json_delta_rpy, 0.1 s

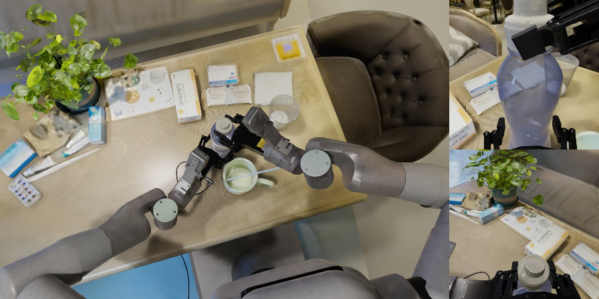R 431 -7 243, 69 60 -41, 65 -76 0, 41. L 426 8 115, 63 -73 -28, -76 -66 0, 69. Camera 187 62 1028, 23 -6 -97, -26 -96 0

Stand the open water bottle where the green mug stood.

{"right": {"grip": 0.00}, "left": {"position": {"x": 0.3, "y": -0.6, "z": 0.1}, "rotation": {"roll": -0.3, "pitch": 0.0, "yaw": 0.0}, "grip": 0.42}}
